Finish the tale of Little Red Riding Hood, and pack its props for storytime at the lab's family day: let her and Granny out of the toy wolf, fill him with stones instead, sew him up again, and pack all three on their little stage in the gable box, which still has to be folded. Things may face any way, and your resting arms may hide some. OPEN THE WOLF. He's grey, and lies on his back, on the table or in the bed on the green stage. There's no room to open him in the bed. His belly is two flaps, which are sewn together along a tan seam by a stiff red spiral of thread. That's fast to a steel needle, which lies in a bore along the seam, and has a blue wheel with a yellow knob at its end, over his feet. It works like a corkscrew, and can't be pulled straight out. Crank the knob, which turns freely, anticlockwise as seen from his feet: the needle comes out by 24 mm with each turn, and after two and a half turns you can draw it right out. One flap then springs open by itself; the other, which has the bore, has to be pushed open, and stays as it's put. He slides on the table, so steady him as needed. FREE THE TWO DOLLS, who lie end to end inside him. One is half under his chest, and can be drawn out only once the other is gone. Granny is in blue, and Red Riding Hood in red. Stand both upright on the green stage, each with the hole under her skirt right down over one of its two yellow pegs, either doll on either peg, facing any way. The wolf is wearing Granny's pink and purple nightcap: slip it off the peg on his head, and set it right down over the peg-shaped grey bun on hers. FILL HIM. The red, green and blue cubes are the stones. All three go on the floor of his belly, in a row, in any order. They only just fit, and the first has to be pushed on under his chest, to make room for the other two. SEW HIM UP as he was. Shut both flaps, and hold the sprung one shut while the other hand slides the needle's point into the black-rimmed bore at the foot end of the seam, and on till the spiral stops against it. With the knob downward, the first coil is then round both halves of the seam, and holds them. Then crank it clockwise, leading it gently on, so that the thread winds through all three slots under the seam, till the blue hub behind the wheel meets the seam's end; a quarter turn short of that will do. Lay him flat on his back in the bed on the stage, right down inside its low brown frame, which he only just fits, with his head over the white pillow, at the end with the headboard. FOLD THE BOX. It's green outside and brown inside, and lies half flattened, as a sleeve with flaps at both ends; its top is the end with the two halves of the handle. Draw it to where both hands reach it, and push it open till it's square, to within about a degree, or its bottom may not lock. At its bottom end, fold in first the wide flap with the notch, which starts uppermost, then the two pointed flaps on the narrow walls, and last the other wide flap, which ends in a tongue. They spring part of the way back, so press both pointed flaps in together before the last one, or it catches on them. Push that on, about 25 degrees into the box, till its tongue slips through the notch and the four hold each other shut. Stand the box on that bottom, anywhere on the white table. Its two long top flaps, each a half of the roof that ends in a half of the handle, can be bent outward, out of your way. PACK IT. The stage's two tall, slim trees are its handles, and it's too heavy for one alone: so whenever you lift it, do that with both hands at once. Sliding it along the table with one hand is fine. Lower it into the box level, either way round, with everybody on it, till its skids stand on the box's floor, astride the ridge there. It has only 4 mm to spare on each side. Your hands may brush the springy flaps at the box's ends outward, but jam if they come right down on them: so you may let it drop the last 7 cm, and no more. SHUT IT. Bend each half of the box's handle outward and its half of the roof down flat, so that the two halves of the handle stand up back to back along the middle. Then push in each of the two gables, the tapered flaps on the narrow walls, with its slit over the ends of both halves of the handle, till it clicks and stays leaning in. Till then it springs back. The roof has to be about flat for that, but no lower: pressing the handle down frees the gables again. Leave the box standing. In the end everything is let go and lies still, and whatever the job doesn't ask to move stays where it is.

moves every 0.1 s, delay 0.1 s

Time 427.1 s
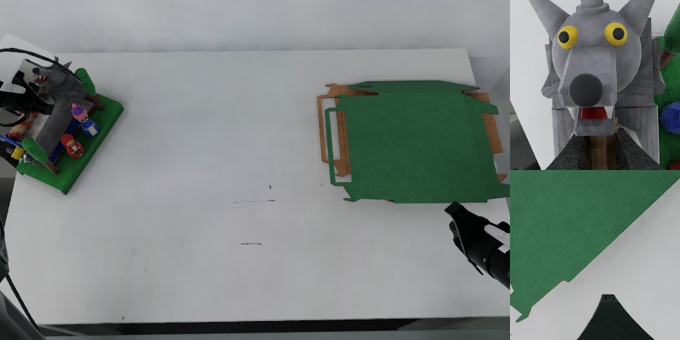C565 R578673310491577563567551447000 L401683376513586549590510457018

R495504508499499503500 L502510496496501499490
R495505508499499503500 L503509496496501498490
R495505508499500504500 L503509495496501498490
R495504508500500504500 L503509495496501499490
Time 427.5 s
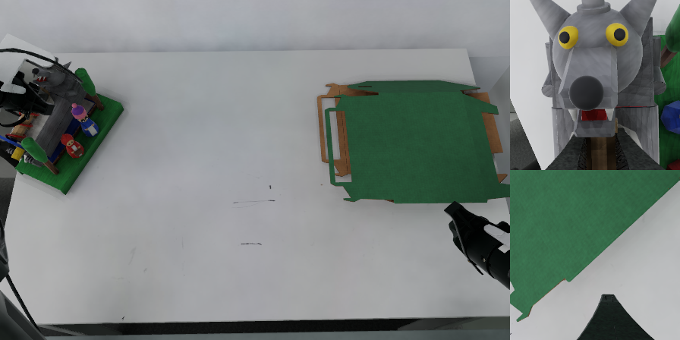C565 R578673310491577563568551447000 L400683376513586549590510458018

R495504508500500504500 L503509496496501499490
R496504508499500503500 L503509496496501498490
R496505508499500504500 L503509496496501498490
R496504508499500504500 L503509495496501499490
R496504508500500503500 L503509495496501499490
R495504508500500503500 L503509496496501499490
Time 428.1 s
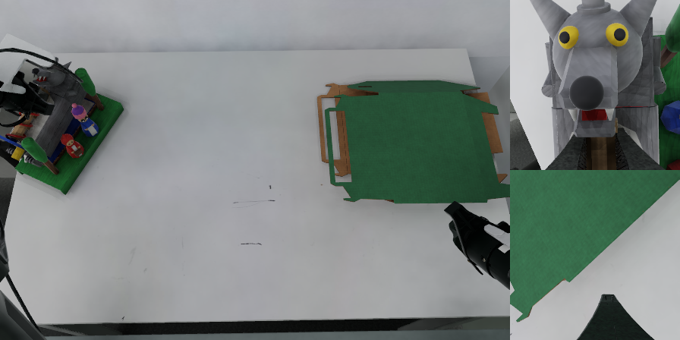C565 R578673310491577563568551447000 L400683376513586549590510458018

R495504508499500504500 L504510494495501499490
R496504508499500503500 L506510493495501498490
R496504508500499503500 L506510493495501498490
R496504508500499503500 L506510493495501499490
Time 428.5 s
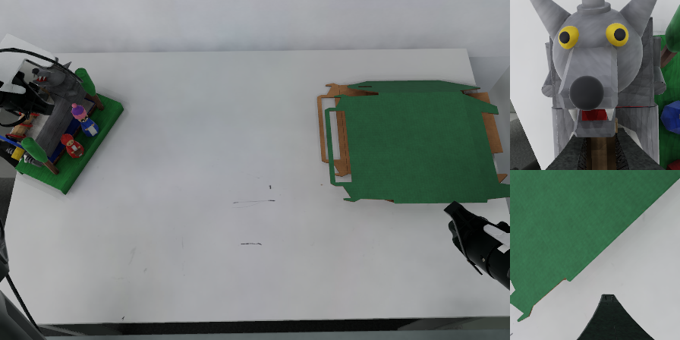C565 R578673310491577563567551447000 L400683376513586549590510458018

R496504508500499503500 L506510493495501499490
R496504508500500503500 L506510493495501499490
R496504508500500504500 L506510493495502498490
R496504508500500504500 L505510493495502498490
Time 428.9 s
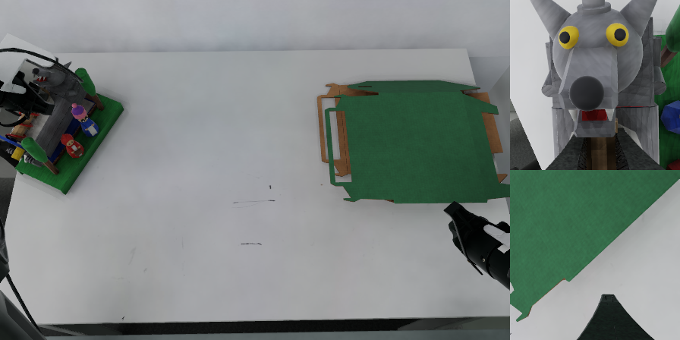C565 R578673310491577563568551447000 L400683376513586549590510458018

R496504508500500503500 L505510493495501498490
R495504508500499503500 L506510493495501498490
R495504508500499504500 L506510493495501498490
R495504508500499504500 L505510493495501498490
R495504508499499503500 L505510493495502498490
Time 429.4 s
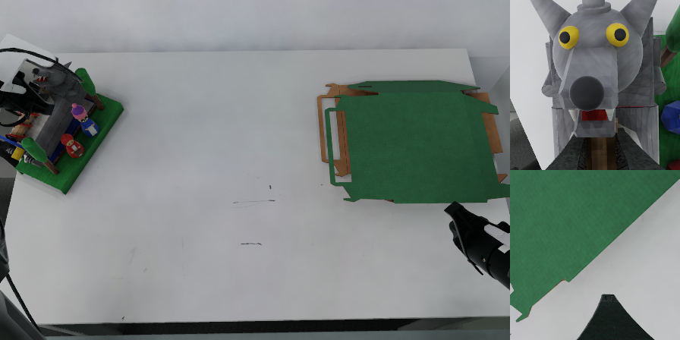C565 R578673310491577563568551447000 L400683376513586549590510458018

R495504508499500504500 L506510493495502498490
R495504508499500504500 L505510493495501498490
R496504508500500503500 L506510493495501498490
R496504508500500503500 L506510493495501498490
R496504508499499503500 L505510493495501498490
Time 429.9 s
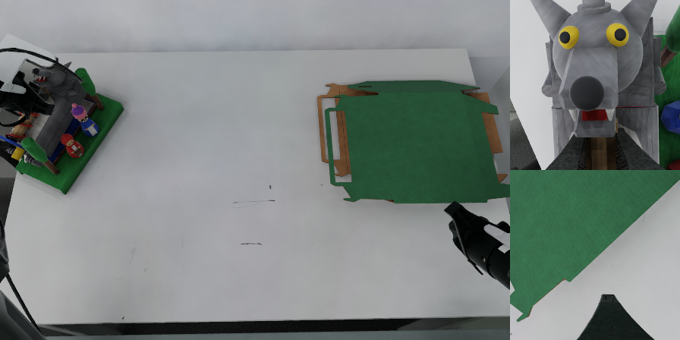C565 R578673310491577563568551447000 L400683376513586549590510458018

R496505508499499503500 L505510493495502498490
R496504508499500503500 L506510493495502498490
R496504508500500503500 L505510493495501498490
R496504508500500503500 L505510493495501498490
R496504508500499503500 L506510493495501498490
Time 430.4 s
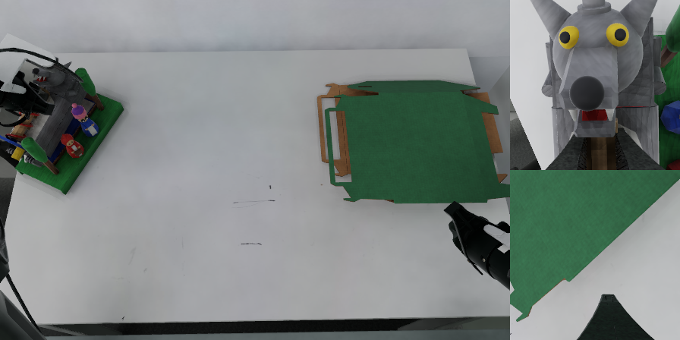C565 R578673310491577563568551447000 L400683376513586549590510458018

R496504508500499503500 L505510493495501498490
R496504508500499503500 L505510493495502498490
R496504508499500504500 L506510493495502498490
R496504508499500504500 L505510493495501498490
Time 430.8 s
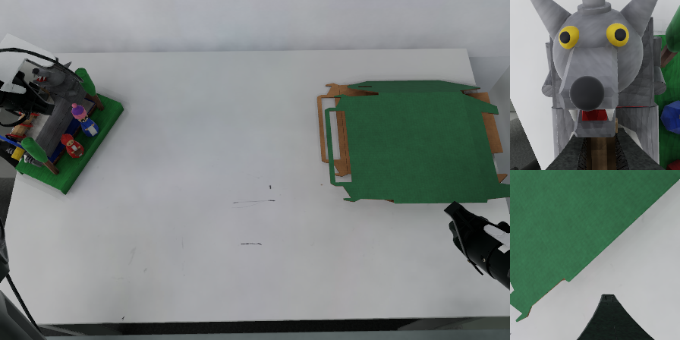C565 R578673310491577563568551447000 L400683376513586549590510458018

R495504508500500504500 L507510491494502498490
R495504508500500504500 L508511490494502498490
R495504508499500504500 L508511490494502498490
R495504508499500504500 L508511490494502498490
R495504508500500504500 L508511490494502498490
R495504508500499504500 L508511490494502498490
R495504508499499504500 L508511490494502498490
R495504508499500503500 L508511490494502498490
R495504508500500504500 L508511490494502498490
R496504508500500504500 L508511490494502498490
R496504508500500503500 L508511490494502498490
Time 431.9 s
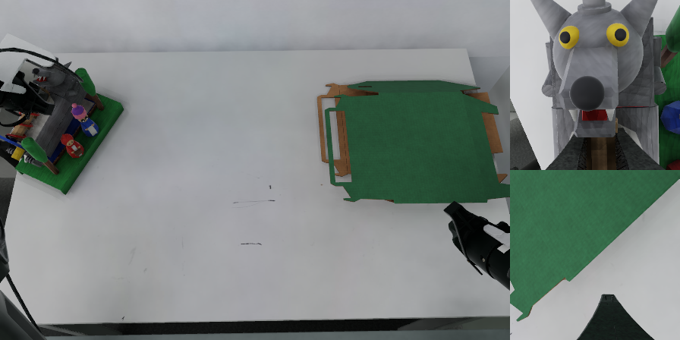C565 R578673310491577563567551447000 L400683376513586549590510458018

R496504508500499503500 L508511490494502498490
R495504508500499504500 L508511490494502498490
R496504508500499503500 L508511490494502498490
R495504508499500504500 L508511490494502498490
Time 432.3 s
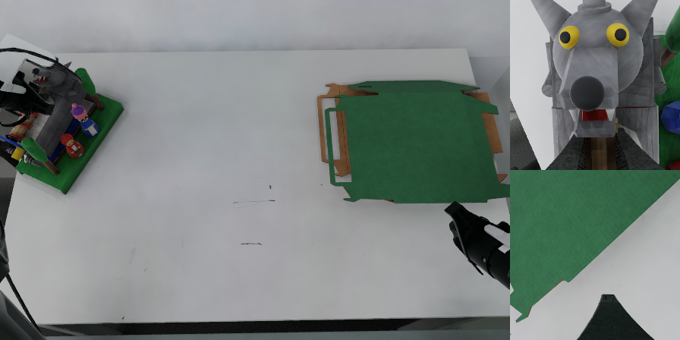C565 R578673310491577563568551447000 L400683376513586549590510458018

R495504508499500504500 L508511490494502498490
R495504508499500504500 L508511490494502498490
R495504508500499503500 L508511490494502498490
R495504508500499503500 L508511490494502498490
R495504508499499504500 L508511490494502498490
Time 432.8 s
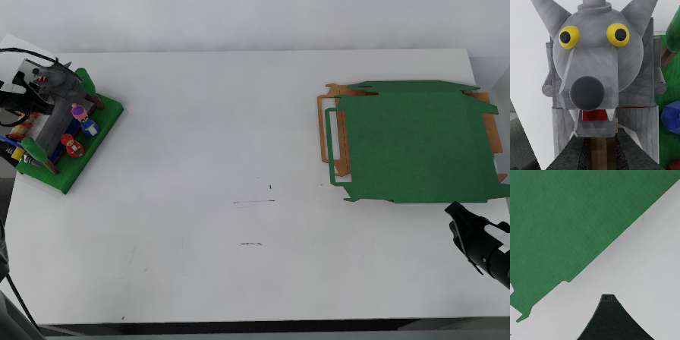C565 R578673310491577563568551447000 L400683376513586549590510458018

R495504508499499504500 L508511490494502498490
R495504508500499503500 L508511490494502498490
R495504508500499503500 L508511490494502498490
R495504508500499504500 L508511490494502498490
R495504508499499504500 L508511490494502498490
R495504508499500504500 L508511490494502498490
R495504508499500504500 L508511490494502498490
R495504508500500504500 L507510492494502498490
R495504508500499503500 L505510493495502498490
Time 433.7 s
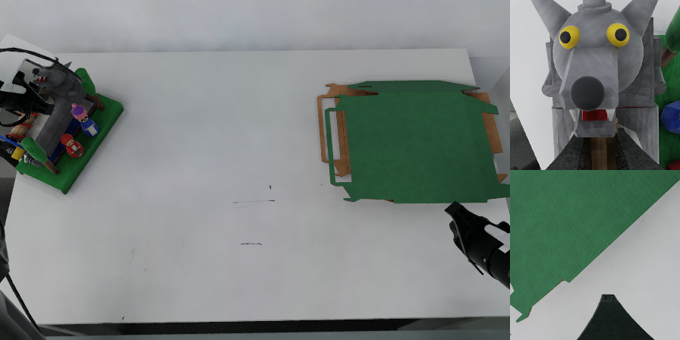C565 R579673310491577563568551447000 L400683376513587549590510458018

R495504508499499503500 L505510493495502498490
R495504508499499504500 L505510493495502499490
R495504508499500504500 L505510493495502499490
R495504508500500503500 L506510493495502498490
R495504508500500503500 L505510493495502498490
R495504508499499503500 L505510493495502499490
R496504508500499503500 L506510493495502499490
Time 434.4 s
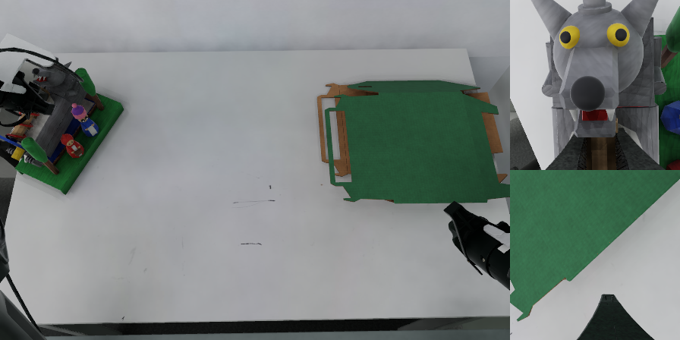C565 R578673310491577563567551447000 L400683376513587549590510458018

R496504508500499503500 L506510493495502498490
R496504508500499503500 L505510493495502498490
R496504508500500503500 L505510493495502499490
R496504508499500504500 L506510493495502499490
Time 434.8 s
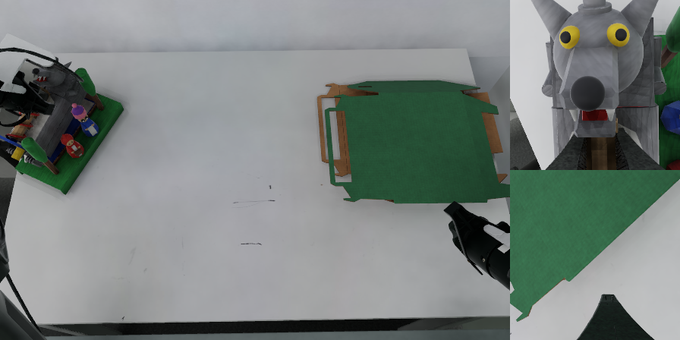C565 R578673310491577563568551447000 L400683376513587549590510458018

R496504508499500504500 L505510493495502498490
R496504508500500504500 L505510493495502498490
R496504508500500504500 L506510493495502498490
R496504508500500503500 L506510493495502499490
R495504508499499503500 L505510493495502499490
R495504508499499504500 L505510493495502498490
R495504508500499504500 L506510493495502498490
R495504508500499503500 L505510493495502498490
R495504508500500504500 L505510493495502499490
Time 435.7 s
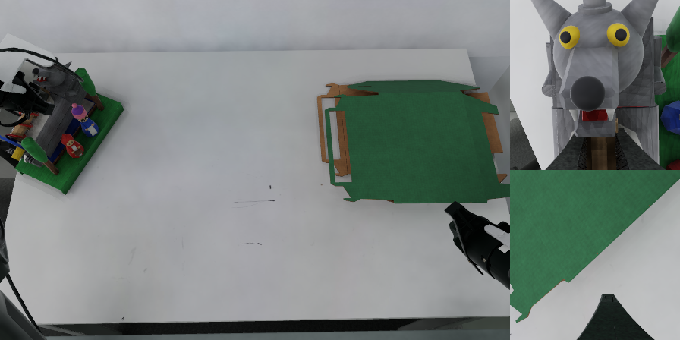C565 R578673310491577563568551447000 L400683376513587549590510458018

R495504508499500504500 L505510493495502499490
R495504508499500504500 L506510493495502498490
R495504508499500504500 L506510493495502498490
R495504508500499503500 L505510493495502499490
R495504508500499503500 L505510493495502498490
R495504508499499503500 L503508493496502500490
R495504508499499504500 L500506494497502501490
R495504508500499504500 L500506494497502501490
R495504508500499503500 L500506494497502501490
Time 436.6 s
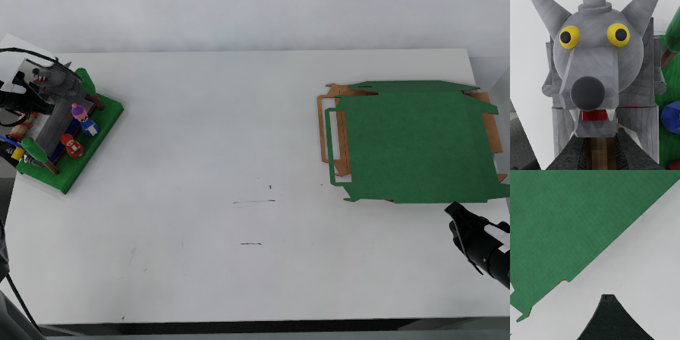C565 R578673310491577563567551447000 L400683376513587549590510458018

R495504508499499503500 L500506494497502501490
R495505508499500504500 L500506494497502501490
R495504508500500504500 L500506494497502501490
R495504508500500504500 L500506494497502501490
R495504508499500503500 L500506494497502501490
R495504508499500504500 L500506494497502501490
R496504508499500504500 L500506494497502501490
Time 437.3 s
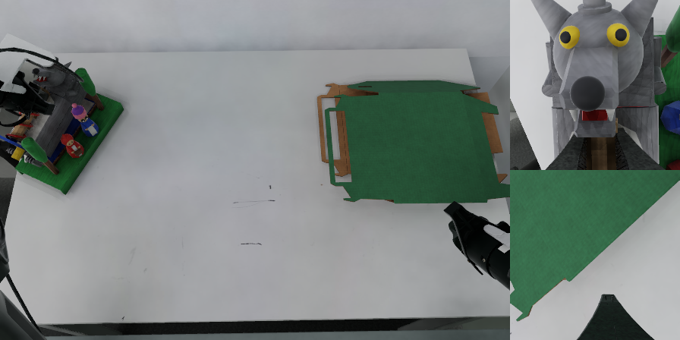C565 R578673310491577563568551447000 L400683376513587549590510458018

R496504508500500503500 L500506495497502501490
R496504508500499503500 L500506495497502500490
R496504508500499503500 L500505495497502500490
R496504508500499503500 L500505495497502500490
R496504508500500504500 L500505495497502500490
